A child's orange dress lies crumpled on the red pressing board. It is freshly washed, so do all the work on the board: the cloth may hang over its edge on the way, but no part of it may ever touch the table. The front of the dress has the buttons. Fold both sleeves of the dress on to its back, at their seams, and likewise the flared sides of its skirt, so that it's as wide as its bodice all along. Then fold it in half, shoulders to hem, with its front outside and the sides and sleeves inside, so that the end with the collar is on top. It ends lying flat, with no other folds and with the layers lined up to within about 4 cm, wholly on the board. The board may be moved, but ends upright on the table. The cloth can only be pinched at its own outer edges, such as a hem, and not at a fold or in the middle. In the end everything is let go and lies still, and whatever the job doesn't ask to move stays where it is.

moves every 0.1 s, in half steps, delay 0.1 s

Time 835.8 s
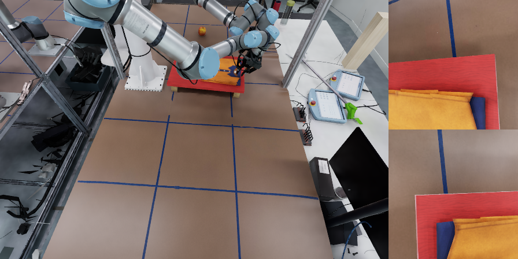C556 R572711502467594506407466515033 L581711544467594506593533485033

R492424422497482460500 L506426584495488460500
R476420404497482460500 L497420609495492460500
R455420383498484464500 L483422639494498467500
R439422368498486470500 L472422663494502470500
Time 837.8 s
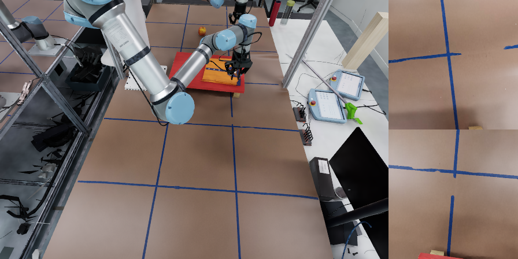C556 R556687463500600500400500499033 L574687592500600500599500483033

hold
hold
hold
hold
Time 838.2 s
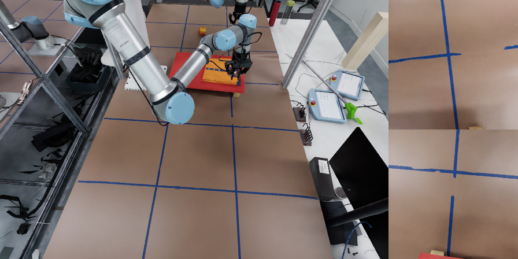C556 R556687463500600500400500499033 L574687592500600500599500483033

hold
hold
hold
hold
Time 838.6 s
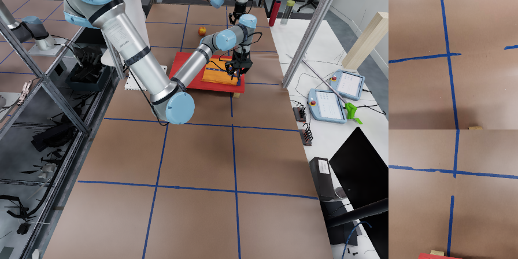C556 R556687463500600500400500499033 L574687592500600500599500483033

hold
hold
hold
hold
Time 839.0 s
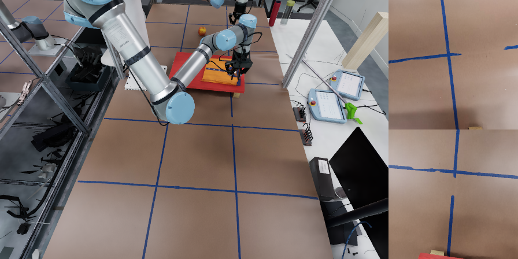C556 R556687463500600500400500499033 L574687592500600500599500483033

done
